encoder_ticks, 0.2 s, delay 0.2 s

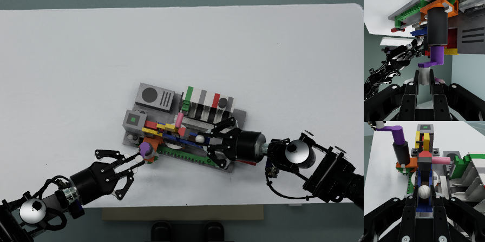R joints 58 -28 -6 72 63 11 -23, 376 -28 102, 22 84 -51, 97 -25 0, 23. L joints -51 57 19 -100 -65 -39 8, 315 133 171, 46 -85 -26, 88 48 0, 19. Camera 186 27 1243, 21 0 -98, -1 -100 0
2702,1725,1975,2870,2764,2176,1787,23,1463,2692,2265,913,1312,1599,2136,19

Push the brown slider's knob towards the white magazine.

2708,1759,1980,2853,2769,2161,1799,0,1463,2692,2265,913,1312,1599,2136,0
